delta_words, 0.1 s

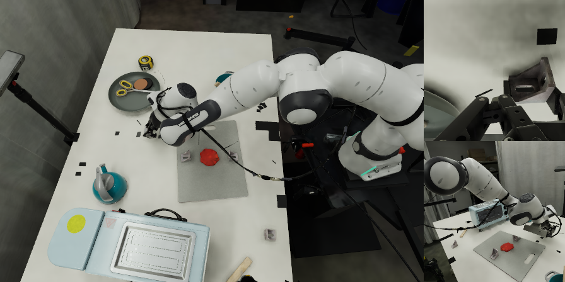R -283 904 545, -59 81 2, -3 0 -100, 42. Camera 930, 0 88 48, 100 0 0

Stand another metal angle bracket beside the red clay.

R right 11 up 29 near 2 tipright 2 close 40
